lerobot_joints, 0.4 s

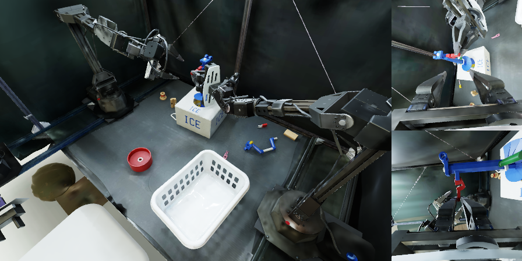R joints -14 -2 33 14 -33 83, 140 39 291, 35 94 0, -8 3 -100, 7. L joints -4 -20 26 56 54 -21, 126 100 298, 64 -58 -51, -70 -18 -69, 61. Camera -345 -354 654, 54 42 -73, 62 -79 0
{"right_j1.pos": -13.8, "right_j2.pos": -1.6, "right_j3.pos": 32.9, "right_j4.pos": 13.9, "right_j5.pos": -33.0, "right_j6.pos": 83.3, "right_grip.pos": 12, "left_j1.pos": -3.6, "left_j2.pos": -19.6, "left_j3.pos": 25.9, "left_j4.pos": 56.2, "left_j5.pos": 54.2, "left_j6.pos": -21.4, "left_grip.pos": 99}

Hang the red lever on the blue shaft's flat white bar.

{"right_j1.pos": -14.3, "right_j2.pos": 1.9, "right_j3.pos": 35.0, "right_j4.pos": 9.6, "right_j5.pos": -43.3, "right_j6.pos": 75.0, "right_grip.pos": 0, "left_j1.pos": -3.6, "left_j2.pos": -19.6, "left_j3.pos": 25.9, "left_j4.pos": 56.2, "left_j5.pos": 54.2, "left_j6.pos": -21.4, "left_grip.pos": 100}
